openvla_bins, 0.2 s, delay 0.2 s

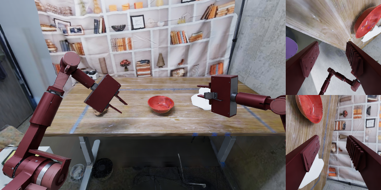R 281 -20 661, -42 -18 89, -13 -96 -25, 41. L -104 61 677, 68 60 43, 50 -80 32, 42. Base. Camera 524, 0 -86 -51

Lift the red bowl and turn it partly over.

128 128 128 128 128 128 113 128 128 128 128 128 128 111 136 128 125
